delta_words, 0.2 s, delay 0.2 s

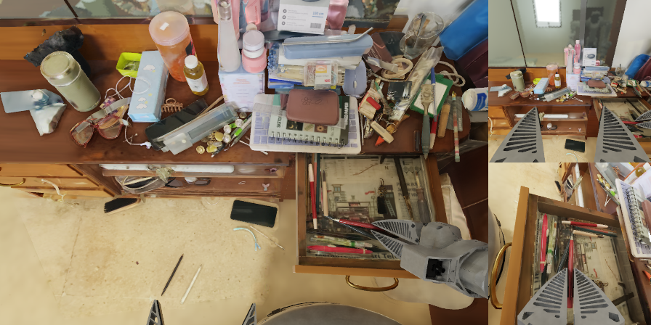R 260 681 121, -36 82 45, 12 -44 89, 8. L -76 448 -28, 3 37 93, 100 -1 -3, 119. Camera 717, -5 92 38, 100 5 0

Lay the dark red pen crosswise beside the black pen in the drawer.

R right 2 down 5 away 10 cw 1 tipright 2 close 8 L close 1
